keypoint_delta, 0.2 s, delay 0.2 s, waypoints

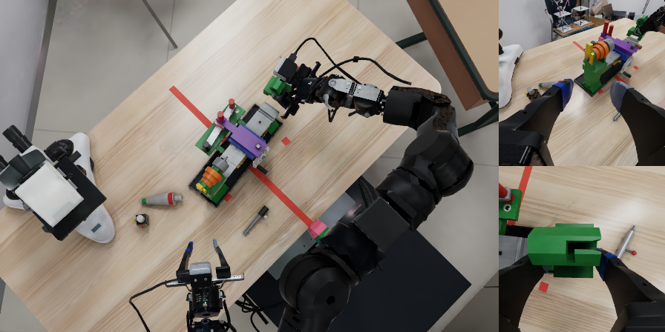R 79 1285 506, -55 76 33, 53 2 85, 46. L -102 1183 107, -8 26 96, 100 0 9, 44. Camera 1402, 0 97 23, 100 0 0

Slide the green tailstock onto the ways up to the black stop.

R500499481509501519504501496 L501500500495501500504501501
